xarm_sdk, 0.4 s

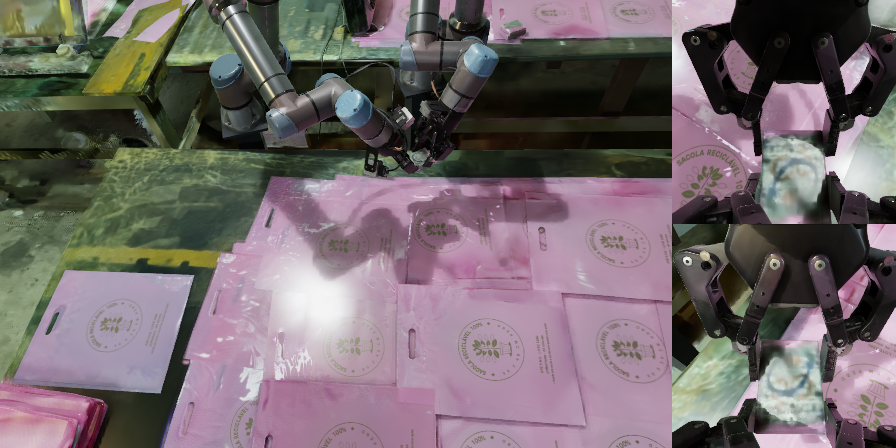R 509 127 157, -10 47 -88, 98 20 0, 57. L 500 169 157, 9 -47 -88, -98 -20 0, 57. Camera 1352 -143 1147, -58 3 -82, 20 97 -11
right.set_servo_cartesian([508.7, 127.4, 157.0, -179.8, -28.9, 101.3])
right.set_gripper_position(550)
left.set_servo_cartesian([500.2, 168.5, 157.2, 179.9, -28.8, -78.4])
left.set_gripper_position(551)

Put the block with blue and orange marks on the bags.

right.set_servo_cartesian([508.7, 127.2, 157.1, -179.8, -28.9, 101.3])
right.set_gripper_position(162)
left.set_servo_cartesian([500.2, 168.7, 157.1, 179.8, -28.8, -78.3])
left.set_gripper_position(737)
